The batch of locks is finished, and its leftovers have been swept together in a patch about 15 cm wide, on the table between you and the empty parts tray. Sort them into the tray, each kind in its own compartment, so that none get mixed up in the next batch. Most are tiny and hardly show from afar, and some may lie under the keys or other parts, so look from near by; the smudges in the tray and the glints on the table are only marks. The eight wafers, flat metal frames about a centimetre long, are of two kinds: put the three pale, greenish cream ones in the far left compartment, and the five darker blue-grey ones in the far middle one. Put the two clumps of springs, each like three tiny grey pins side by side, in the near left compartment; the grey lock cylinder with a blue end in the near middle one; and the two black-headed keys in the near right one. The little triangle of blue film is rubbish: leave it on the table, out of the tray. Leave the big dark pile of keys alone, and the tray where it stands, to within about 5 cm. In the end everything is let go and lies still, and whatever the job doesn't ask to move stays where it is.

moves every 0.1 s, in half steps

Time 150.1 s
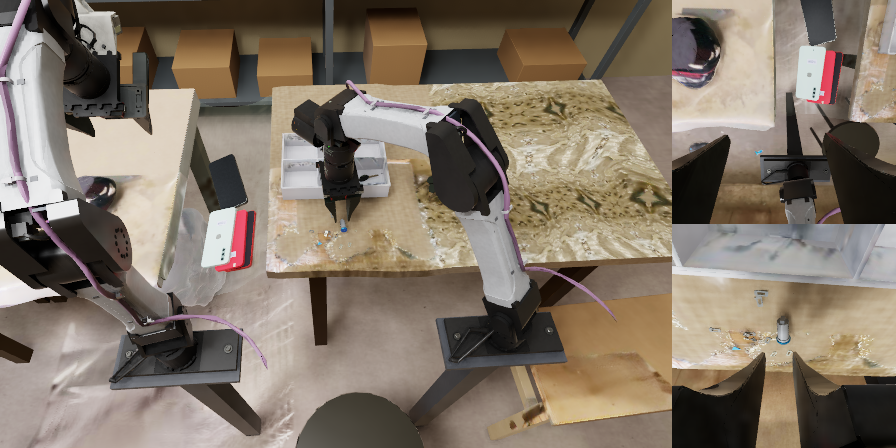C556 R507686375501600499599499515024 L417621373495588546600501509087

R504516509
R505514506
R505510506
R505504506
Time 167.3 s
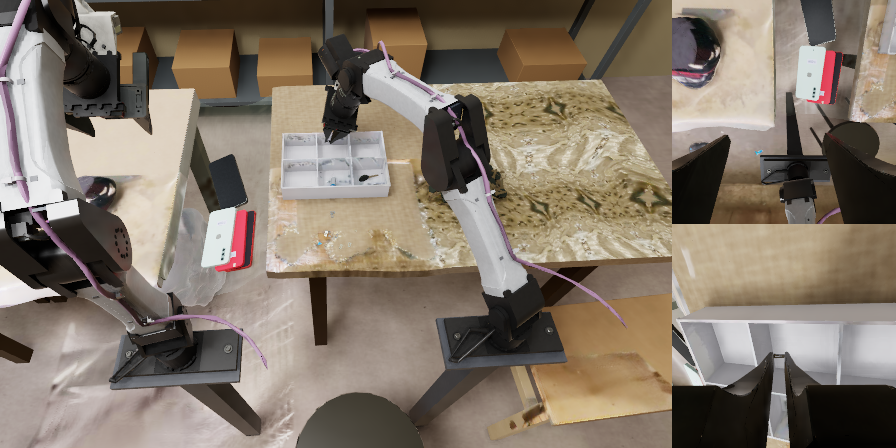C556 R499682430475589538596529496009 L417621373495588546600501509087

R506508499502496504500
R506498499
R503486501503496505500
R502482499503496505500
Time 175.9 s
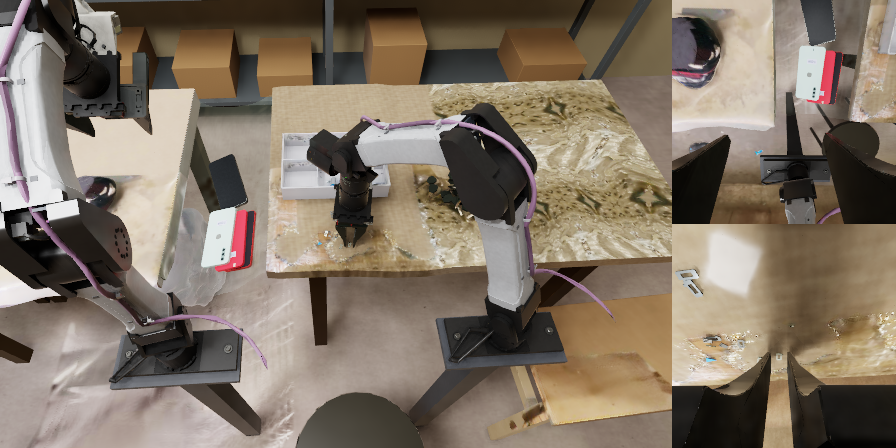C556 R512694364500600499599500490014 L417621373495588546600501509087

R502504499
R502504499
R502504499
R502504499
R502506499
R502504499
R502504499
R502504499
R502504499
R502504499
R502504499
R502504499499498498495
R500502500499498498495
R500502500499500498492
R498502501500500500494
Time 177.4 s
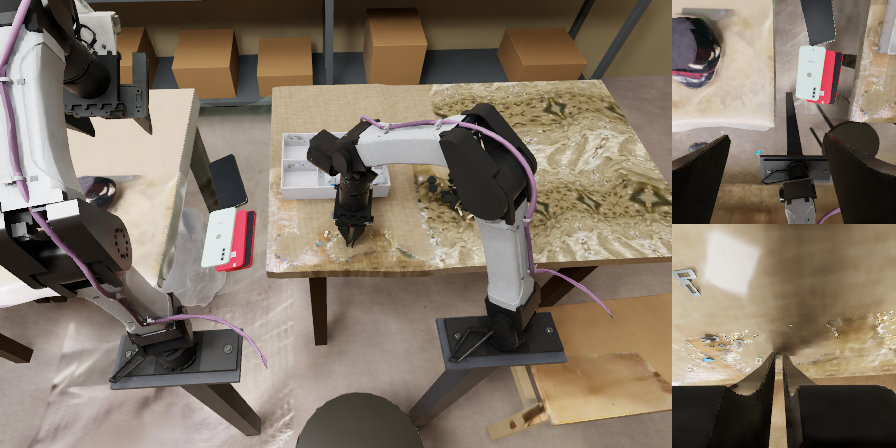C556 R512694364500600499599500490006 L417621373495588546600501509087

R498502501500500500495
R498502501500500500495
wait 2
R498502501500498500504
R487466510509500509500
R478432519517500518500
R476390524525502526500
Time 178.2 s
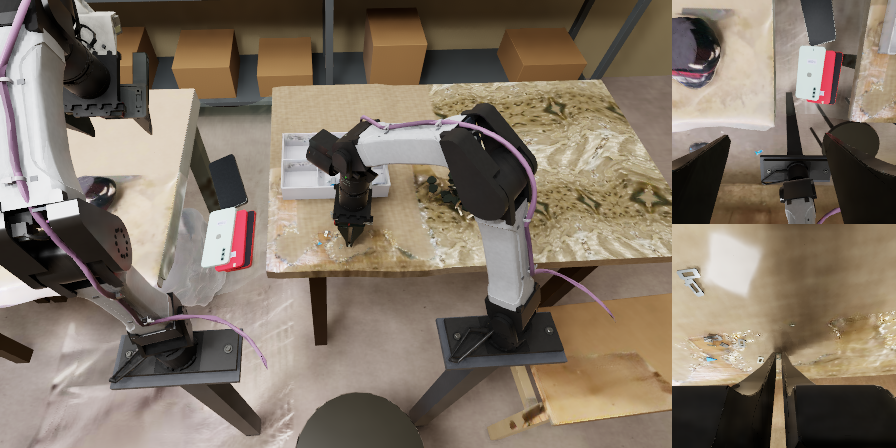C556 R511693364498600500599502490005 L417621373495588546600501509087

R478350530531508534500
R472364555534510535500
R466398575532510531500
R464436589527510525500
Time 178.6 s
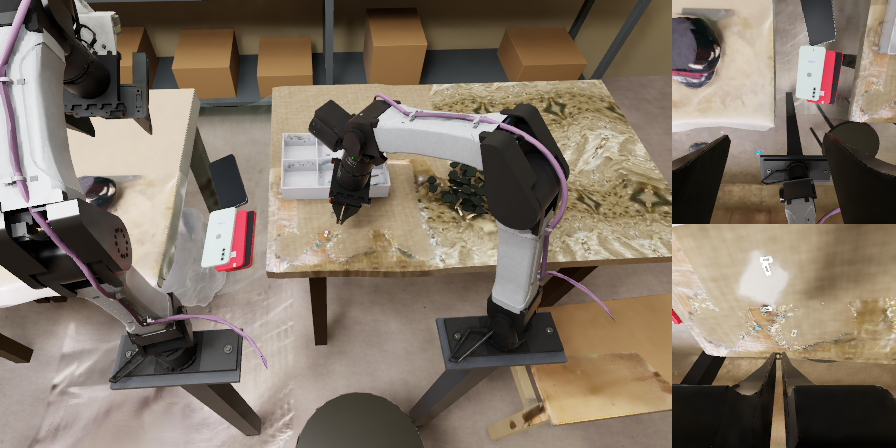C556 R505678371483597514598519489005 L417621373495588546600501509087

R482454570518510516500
R481464575517510514500
R478472581518510516500
R470470597522510519500
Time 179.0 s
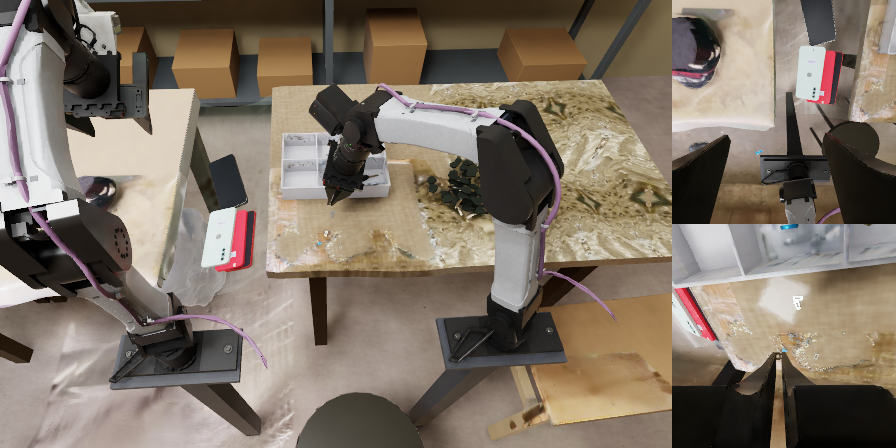C556 R501676380477595522596527487005 L417621373495588546600501509087

R482470576516508515500
R481468575516508515500
R477466583519508518500
R469464596523508520500
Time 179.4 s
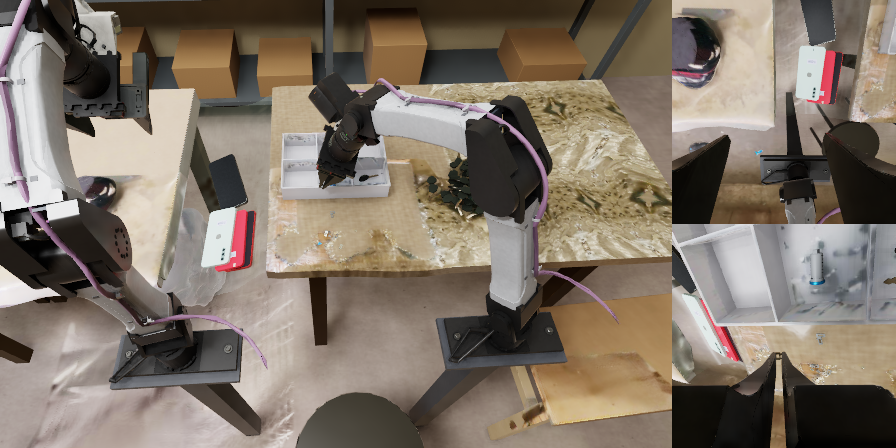C556 R496676393470590531592536485005 L417621373495588546600501509087

R482468572516506515500
R482468572516506515500
R476466582518506516500
R469462596520508519500
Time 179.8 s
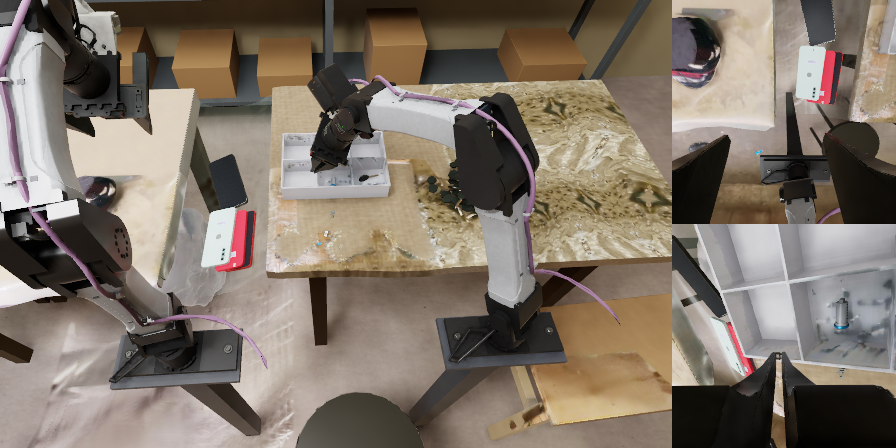C556 R491676403465585539589544485005 L417621373495588546600501509087

R482466572516506515500
R482466572509504511500
R478462581506502508500
R471462595505502506500
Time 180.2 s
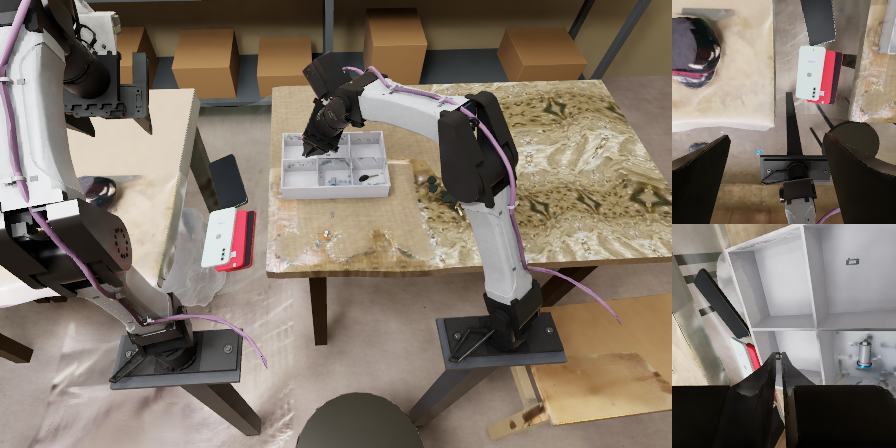C556 R486675413462582542587547485005 L417621373495588546600501509087

R482468572504500505500
R484484567506498504500
R484498565506498504500
R483506569506498504500
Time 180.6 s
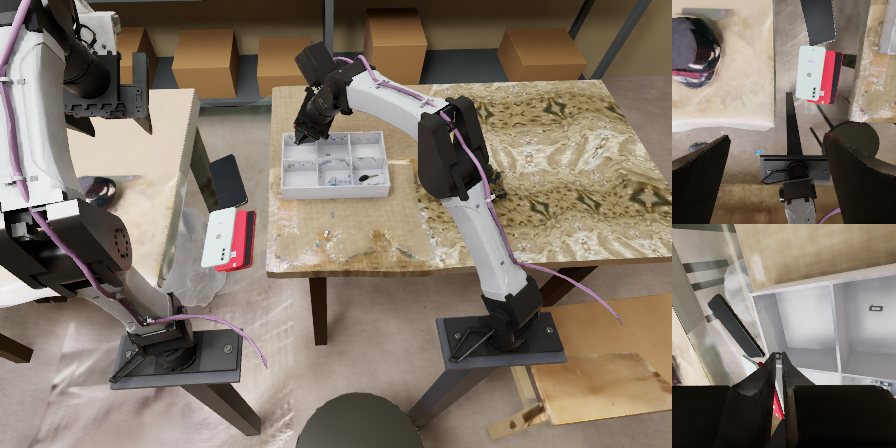C556 R481676423462582543586548485005 L417621373495588546600501509087

R496504553
R499504531
R499498518506496504500
R498494514507496506500
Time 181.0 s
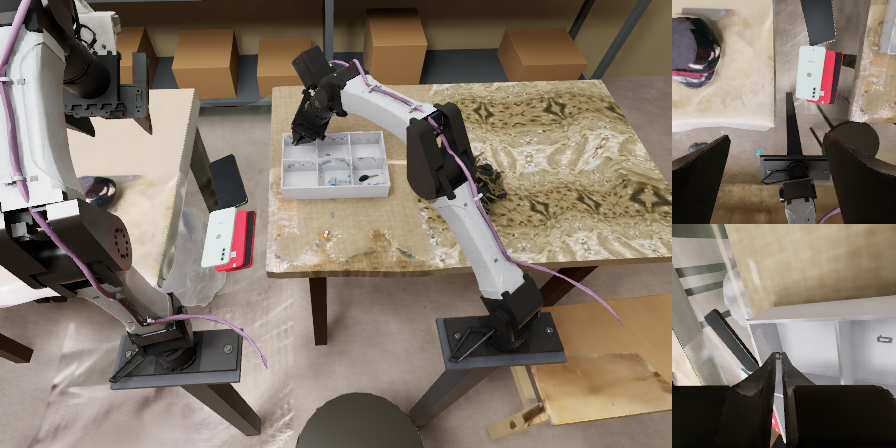C556 R479682429462581544586549485005 L417621373495588546600501509087

R501506506
R504514498
R502512499
R503514497
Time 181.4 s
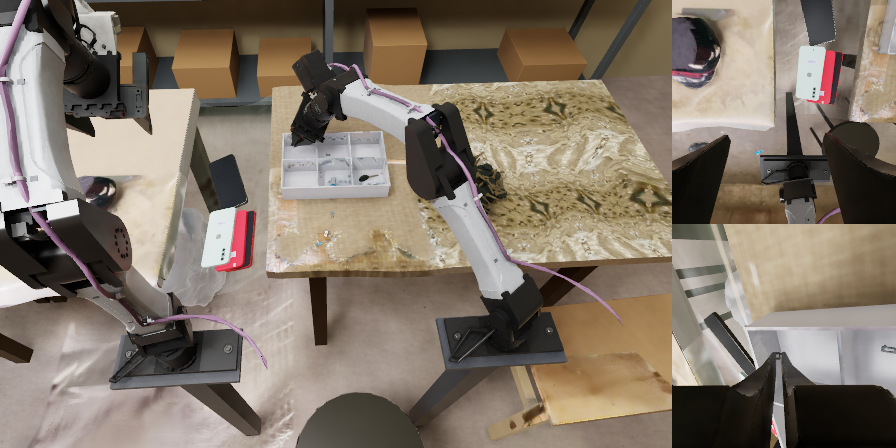C556 R478684429461581544586550485005 L417621373495588546600501509087

R503514497500496500500
R504516498
R503512497
R504504498499496498514
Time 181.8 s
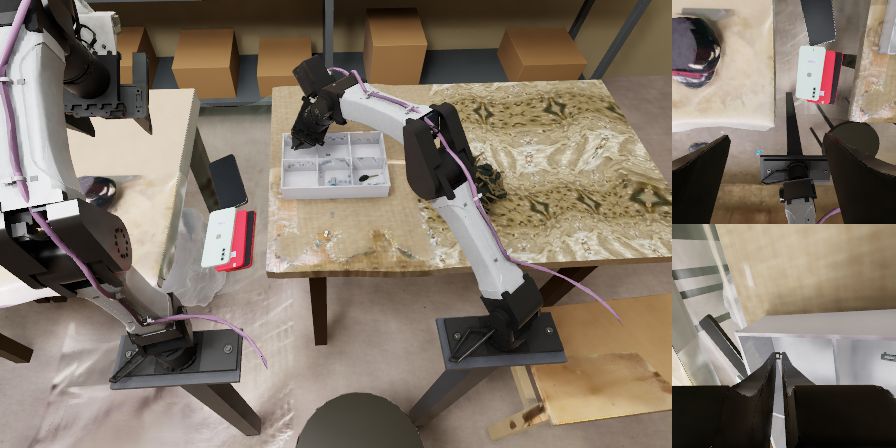C556 R478687429461580544586550485006 L417621373495588546600501509087

R504500498499496498506
R504496500
R503492501
R503488501
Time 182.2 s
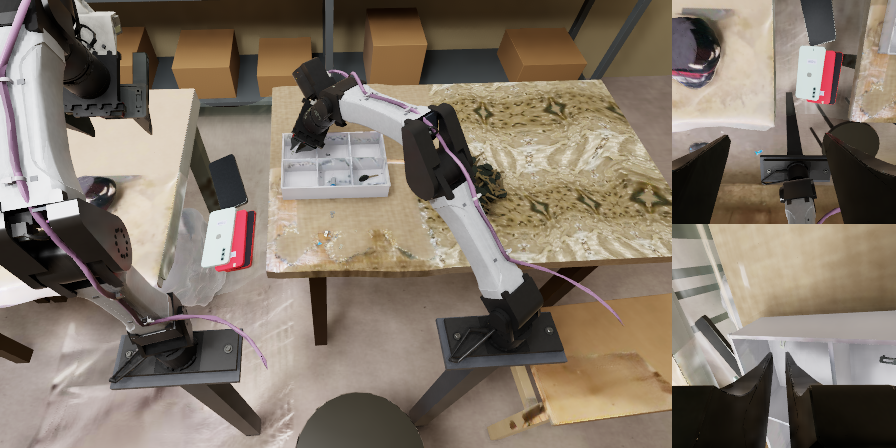C556 R479689429461581544586549485011 L417621373495588546600501509087

R503488501
R501486502
R499484503
R499484503
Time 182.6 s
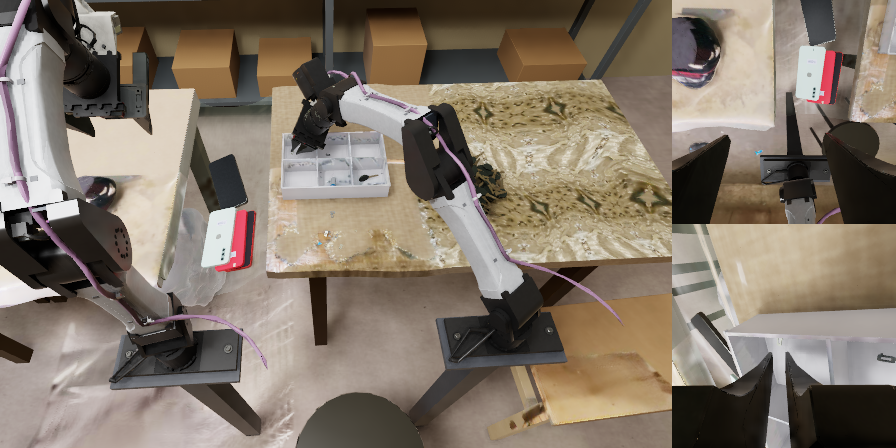C556 R479689428461582543587548486011 L417621373495588546600501509087

R497484503
R497484503
R497486503
R499490503
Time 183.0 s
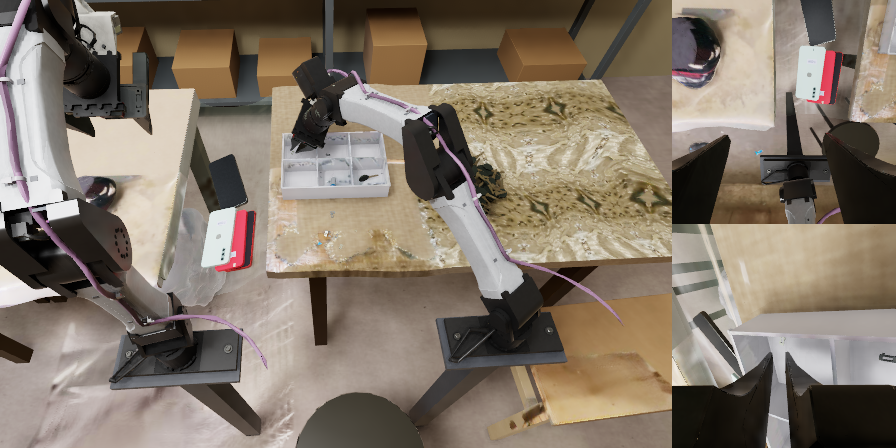C556 R478688429461581543586549487011 L417621373495588546600501509087

R499490503
R500494500
R498494501
R500494500
R501494502
R501494502
R500494500
R498494501
R500494500
R500494500
R500494500
R499444503505500506500
R495396504511500510500
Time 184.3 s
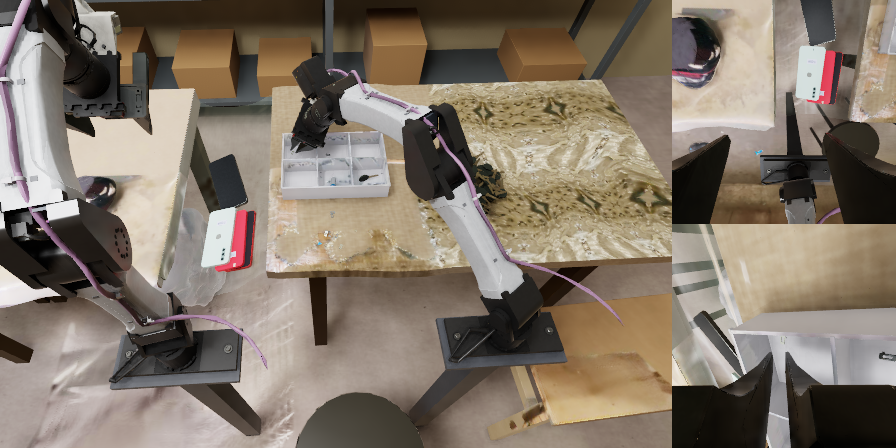C556 R478688429461581543586548487011 L417621373495588546600501509087

R505370482503502503500
R513356466497504499500
R519394450494506496500
R521442440494506496500
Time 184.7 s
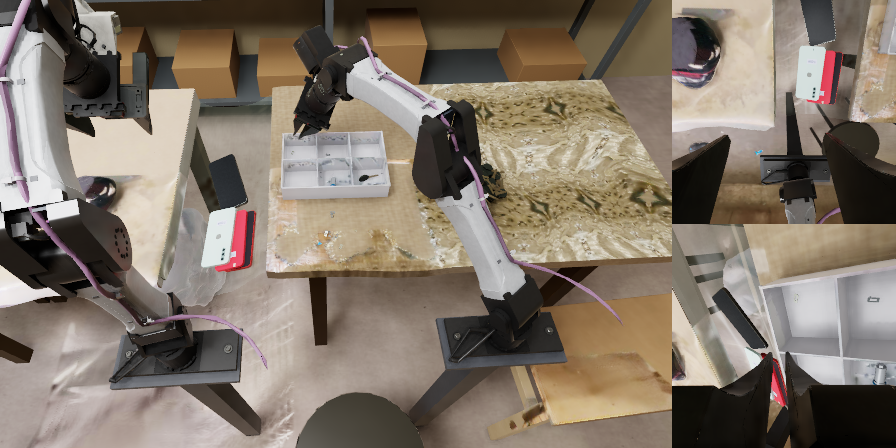C556 R482669422462584540587546485011 L417621373495588546600501509087

R527486426489506490500
R537514417483508486506
R541522417481510482506
R543520416482510484500
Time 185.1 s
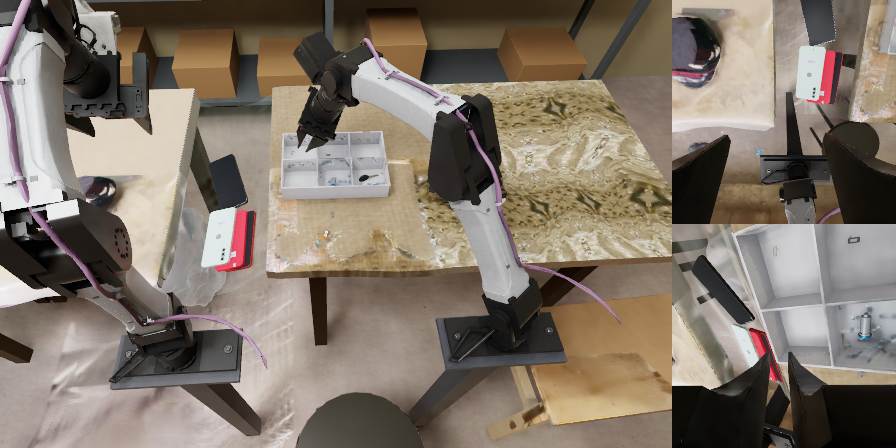C556 R487668409468589533590540480016 L417621373495588546600501509087

R542512419484510485500
R543510416484510485500
R544510418484510485500
R544514418484510483500
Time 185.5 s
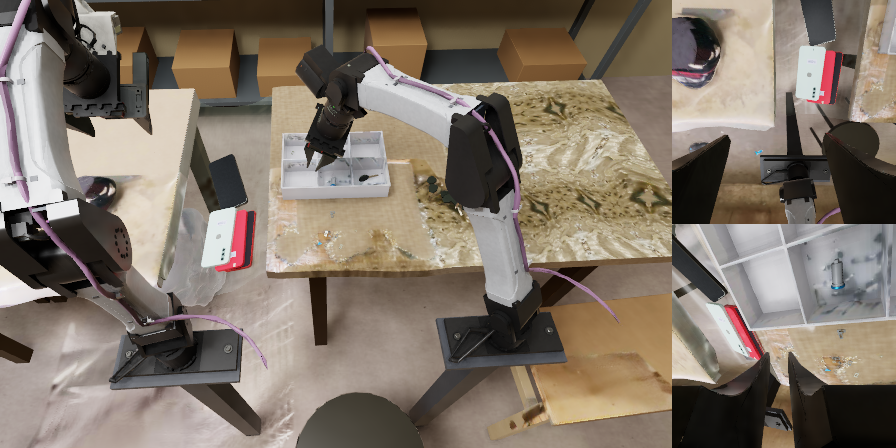C556 R492668395475593525592532476016 L417621373495588546600501509087

R543516416484510483500
R544516418484508483500
R543516416484508483500
R546516417484510483500
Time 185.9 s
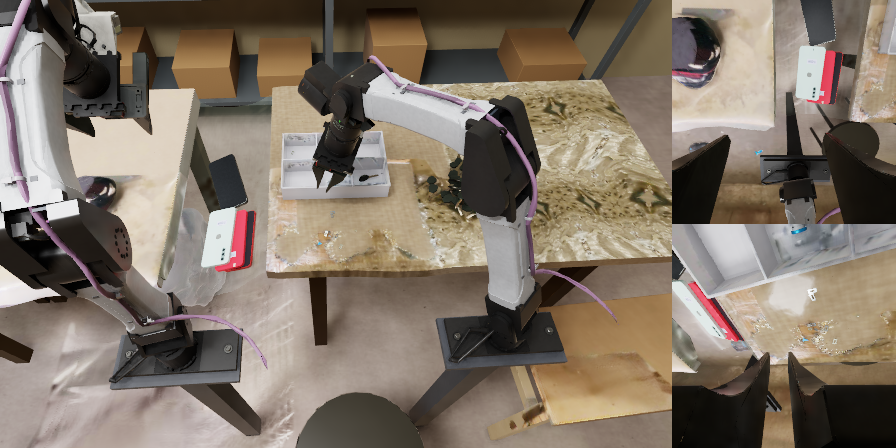C556 R497669383481597518593523472016 L417621373495588546600501509087

R546518417484510483500
R542534423484510483500
R537552428484510483500
R535562433483508482500
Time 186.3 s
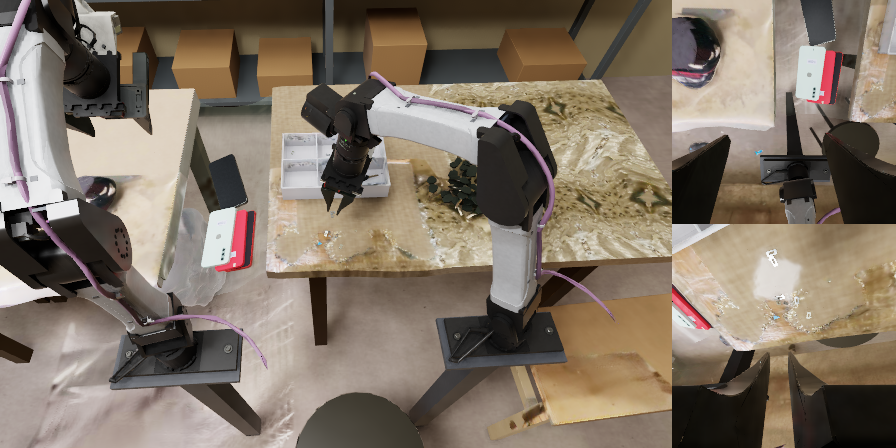C556 R504673369490599509594513468016 L417621373495588546600501509087

R527566453486508484500
R519560474490506487500
R515556484491506489500
R513556485491504489500
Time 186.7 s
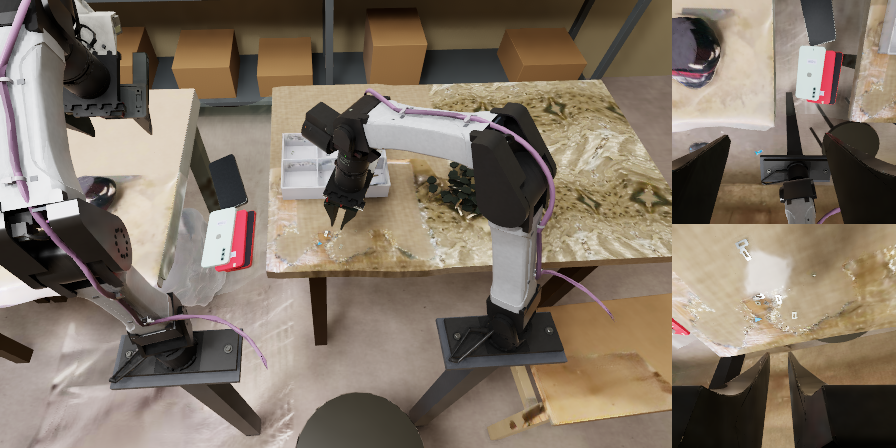C556 R505678366493600506594509466016 L417621373495588546600501509087

R515562484490504487500
R517564484487504486500
R516564482487504486500
R516560482489504485500
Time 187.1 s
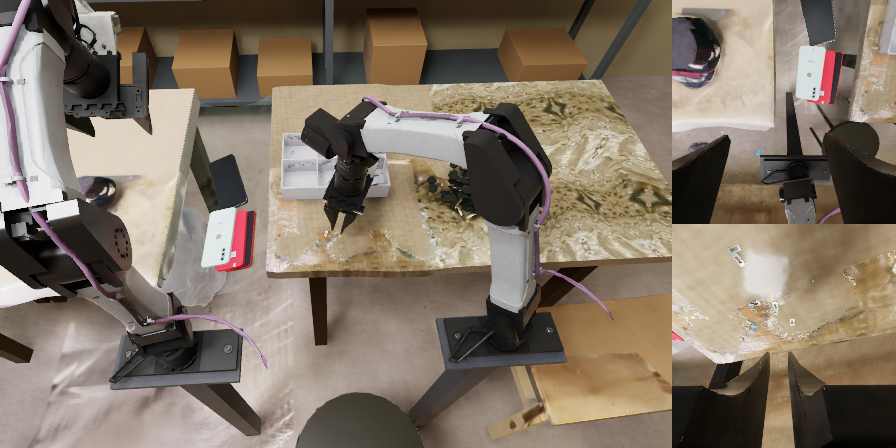C556 R505681365494600504594507465016 L417621373495588546600501509087

R517558484490504487500
R517558484490502487500
R517554484490502487500
R517548484490502487500
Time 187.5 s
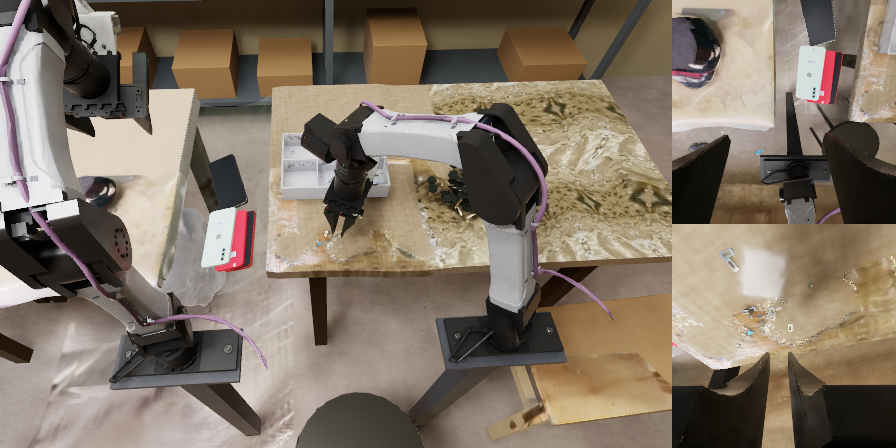C556 R506684365495600503594505465016 L417621373495588546600501509087

R515544484491502489500
R515542484491502489500
R515542484491502489500
R516542486491502489500
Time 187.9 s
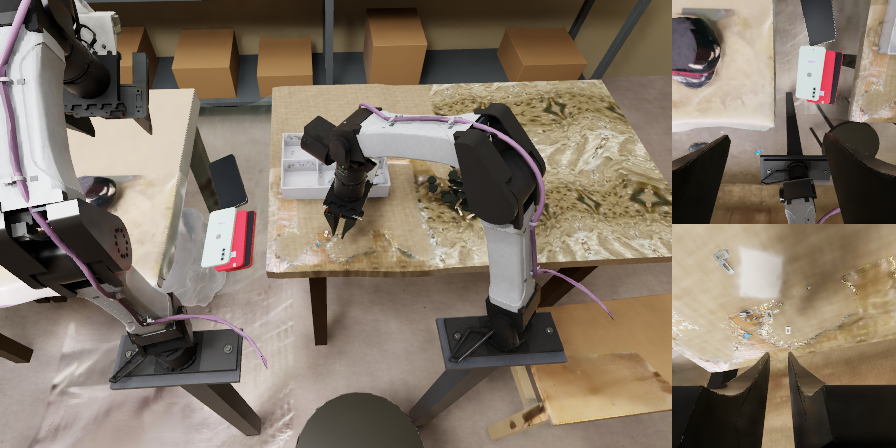C556 R506685365496600502594504465016 L417621373495588546600501509087

R512534488493502490500
R507518492496502495500
R501504497
hold
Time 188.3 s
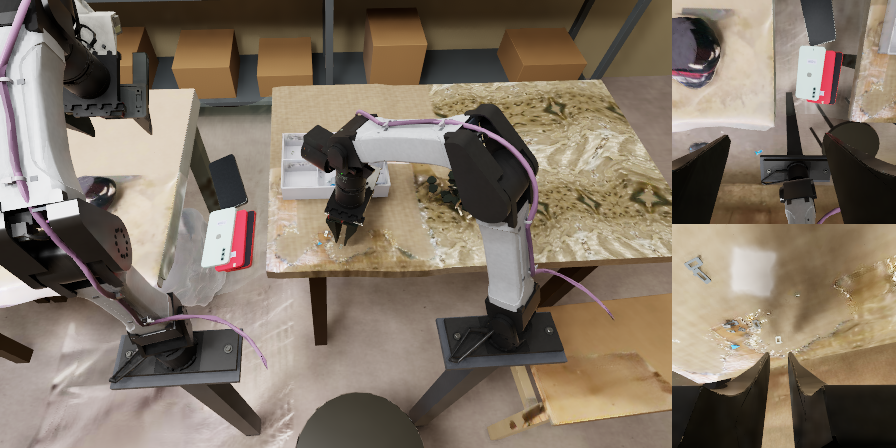C556 R507689363500600499593499464016 L417621373495588546600501509087

hold
hold
R501508502
R501516502
R503520501
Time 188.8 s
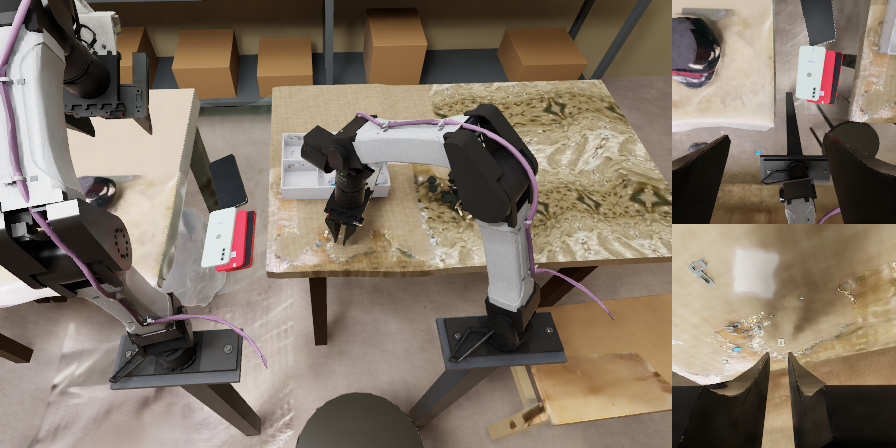C556 R507690363499600499593500464016 L417621373495588546600501509087

R505516497
R504516498
R502516499
R502520499
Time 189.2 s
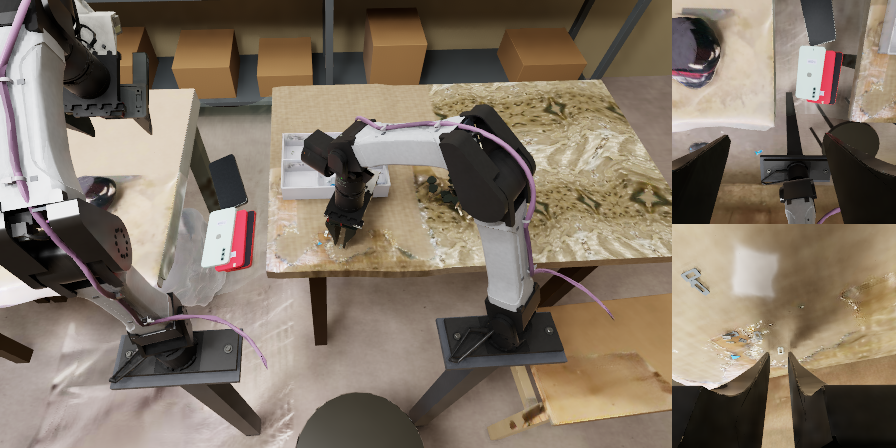C556 R507693363500600499593500464016 L417621373495588546600501509087

R504518498
R504512498
R504506498
R504504498
R504504498
R504504500
R504504498
R504504498
R504504498
R504504498
R504504498
R503504497
R501504497
R503504497
R502504499499500498494
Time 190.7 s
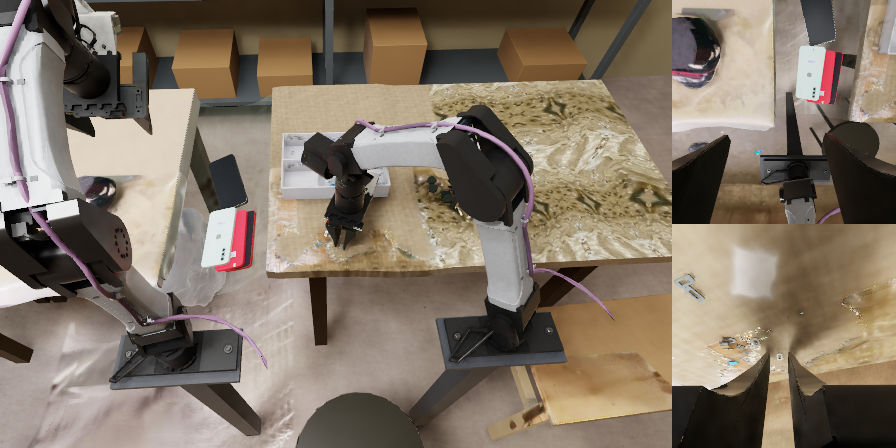C556 R507694363500600499593500464016 L417621373495588546600501509087

R502502499499500498494
R502502499499500498491
R501502502500500500493
R499502503502500499495
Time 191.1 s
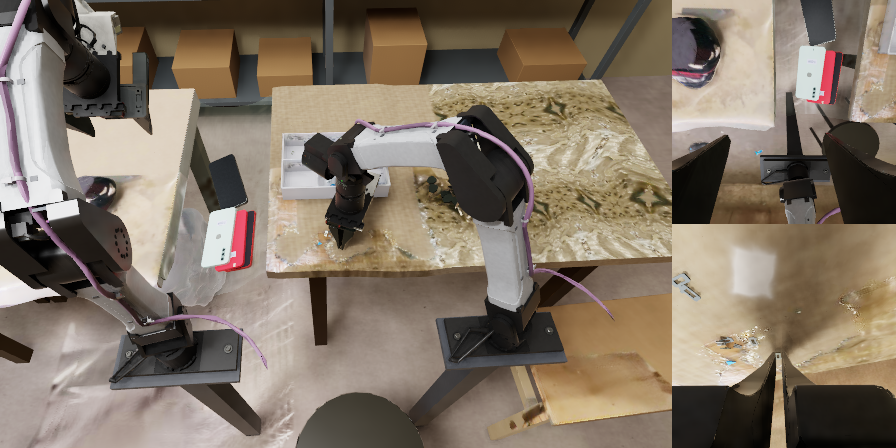C556 R508694363500600498593499464005 L417621373495588546600501509087

R499502503502500499495
R499502503502500499495
R499502503
R500502504502500499504
R500502504
R499502503
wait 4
R490466511509500509500
R479430521517500518500
R482400517517500518500
R489374509513500514500
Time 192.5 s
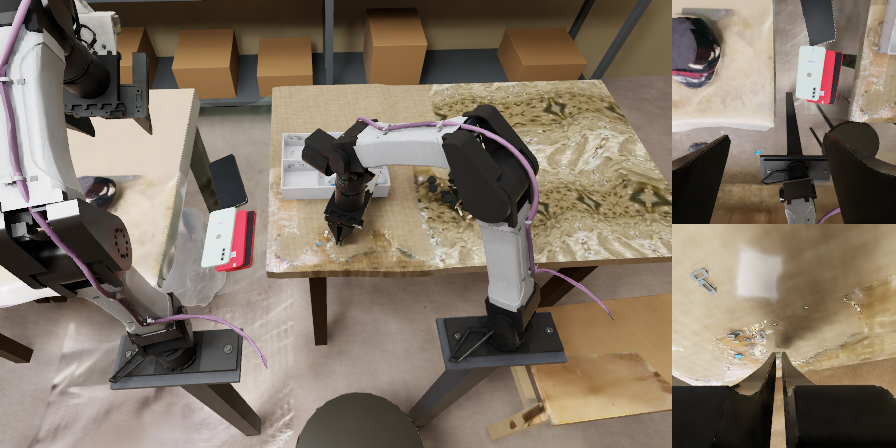C556 R507690364498600501593502464005 L417621373495588546600501509087

R478368528511500515500
R463374554512500516500
R459402574516492517500
R462438586518486511500
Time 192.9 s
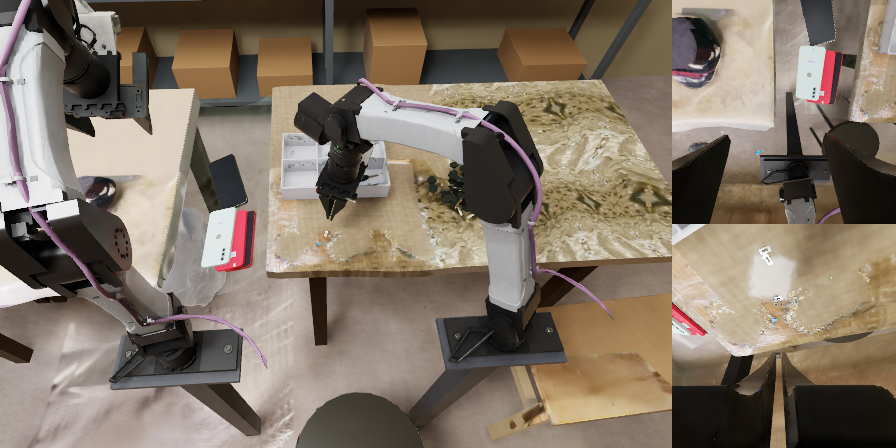C556 R501675371492599508593511465005 L417621373495588546600501509087

R484472565513484505500
R488480565516478501500
R481470575524470504500
R483464567523474507500
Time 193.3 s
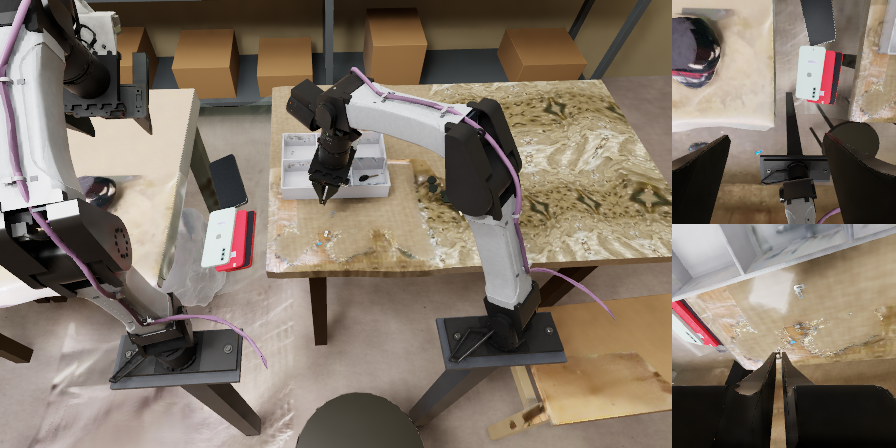C556 R497675380490599514596513475005 L417621373495588546600501509087

R483466574526470508500
R480466582529466506500
R483468569525472506500
R486468570526470504500
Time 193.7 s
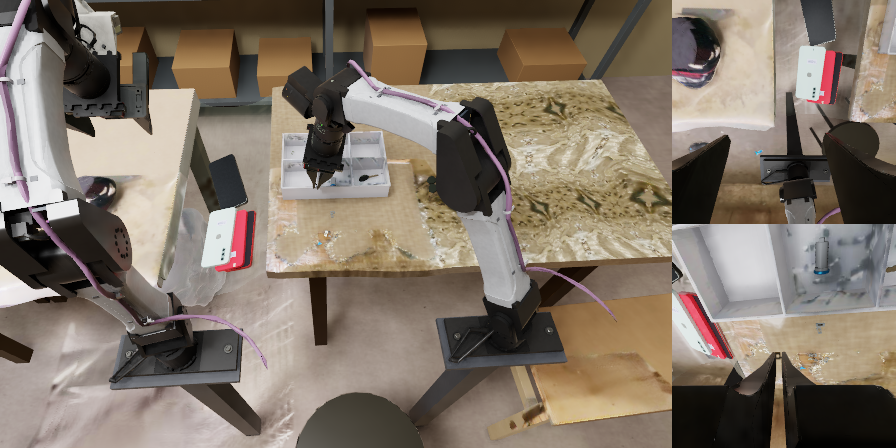C556 R493675390485596523598518490005 L417621373495588546600501509087

R482466581529466506500
R482464572527472505500
R487466572526470504500
R480464580528466504500
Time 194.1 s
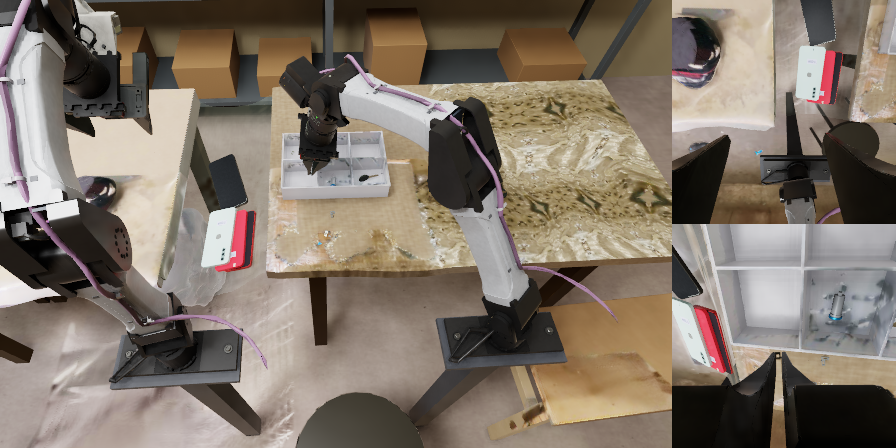C556 R489675401479592532598521506005 L417621373495588546600501509087

R483464569525470506500
R487466572526470504500
R481464579529466506500
R482462566525470506500
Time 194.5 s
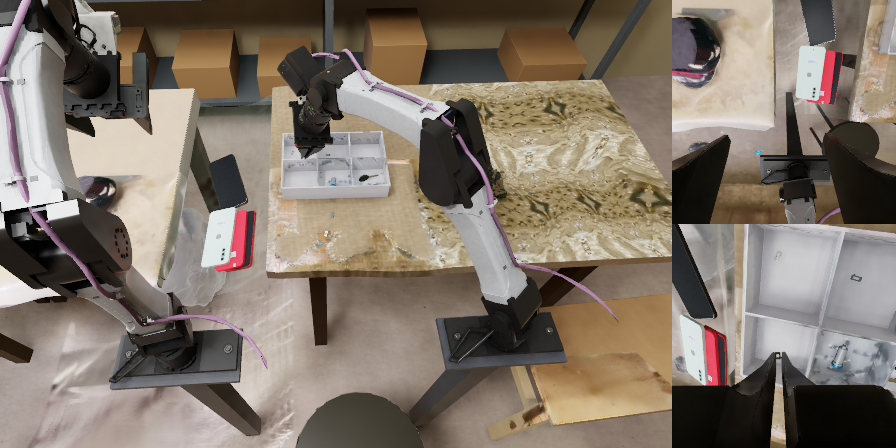C556 R485674412472587541595521522005 L417621373495588546600501509087

R484464567524468504500
R477462574528464507500
R478462563525468506500
R485476562520470506500
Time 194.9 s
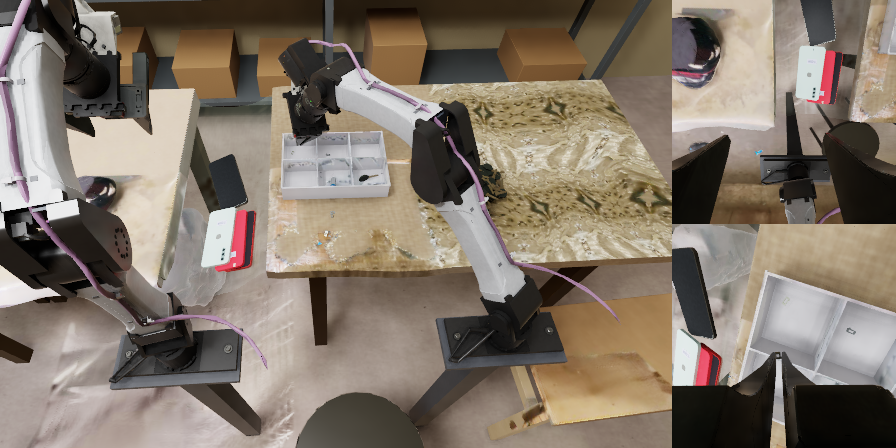C556 R482674421466582546592519535005 L417621373495588546600501509087

R479486569520472506500
R481486555516478506500
R492504535511484504500
R494510520507488506500
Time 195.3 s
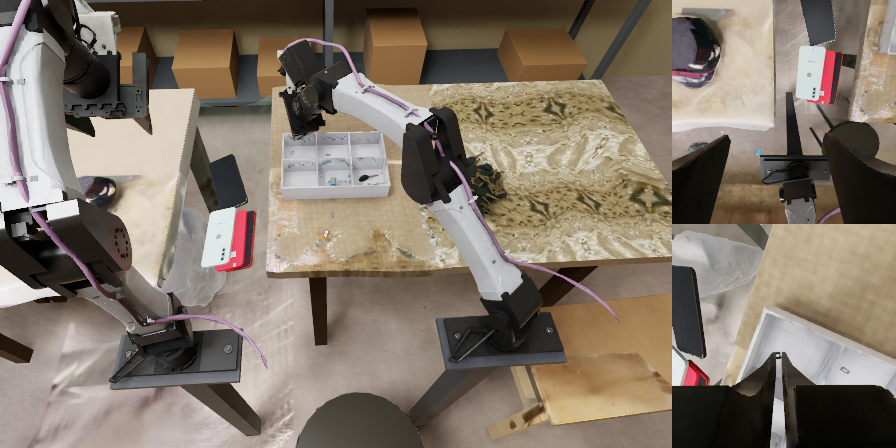C556 R478678430460577549588517545005 L417621373495588546600501509087

R498514514504492505500
R507520506498494501500
R505518502498494501500
R502516499498492501500
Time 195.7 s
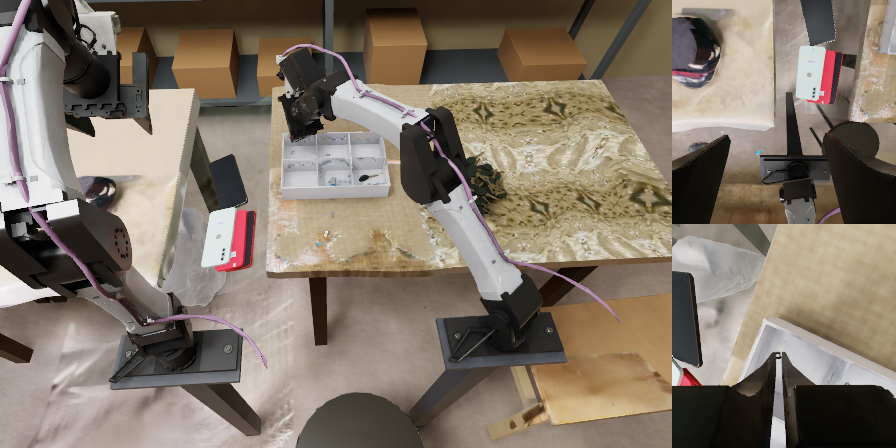C556 R477682431459576550587517546005 L417621373495588546600501509087

R502516495498492501500
R499510494498492501500
R498508492498492501500
R493502494499492503500
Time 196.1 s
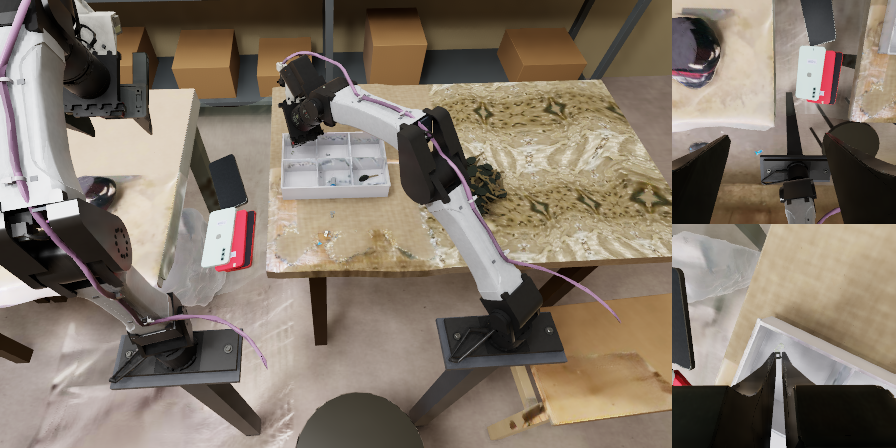C556 R477686430459577550587516546005 L417621373495588546600501509087

R494504492498492501500
R493504490498492501500
R494502492498492501514
R497498493498494501506
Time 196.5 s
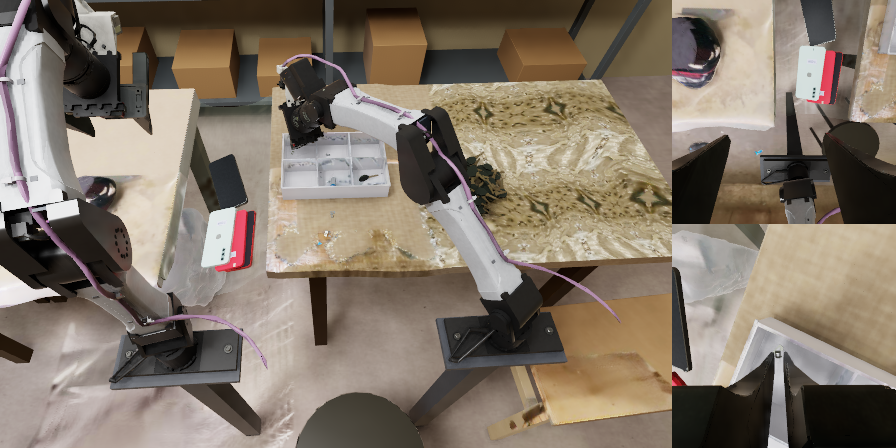C556 R477688431459577550587516546011 L417621373495588546600501509087

R497494495498494501500
R497492495499494503500
R497492495499492503500
R497492493498492501500
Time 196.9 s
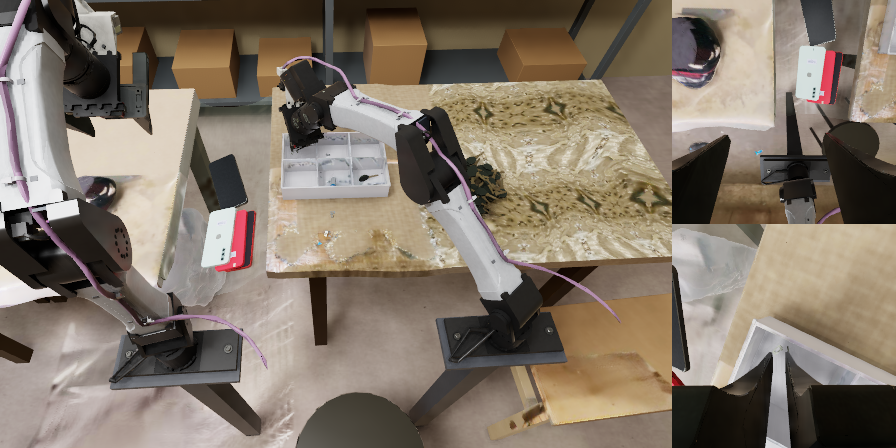C556 R477689430459577549587516547011 L417621373495588546600501509087

R496486495499494503500
R497484497
R496484500
R498484501
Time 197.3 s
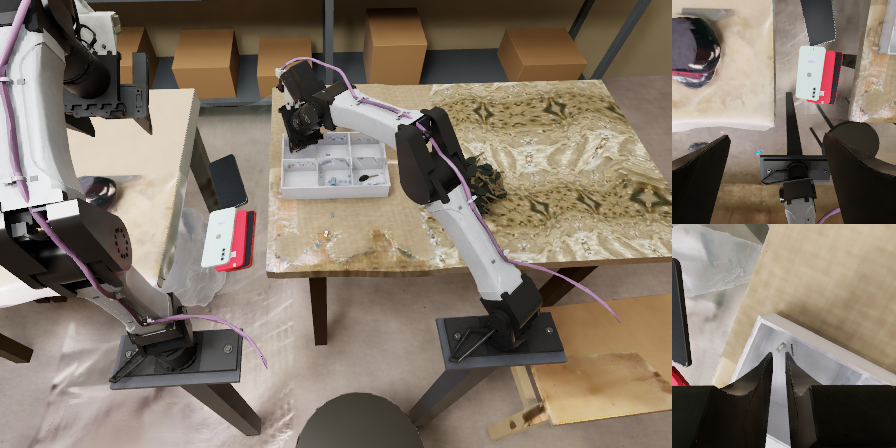C556 R477689429457577547586517549011 L417621373495588546600501509087

R499484503
R497484503
R497484503
R497484503
R498484505
R498484505
R497484503
